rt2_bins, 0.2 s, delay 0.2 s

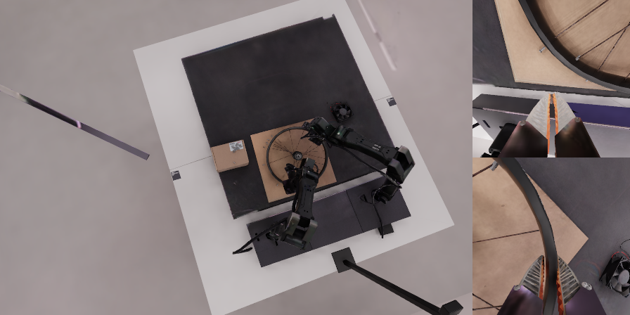R 412 -66 105, 40 1 -92, 60 -75 26, 14. L 184 152 95, -8 18 -98, -7 -98 -17, 5. Camera 196 416 1303, 18 -6 -98, -33 -94 0

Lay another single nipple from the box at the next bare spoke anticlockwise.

0 128 128 128 128 128 128 228 122 106 125 127 115 132 255
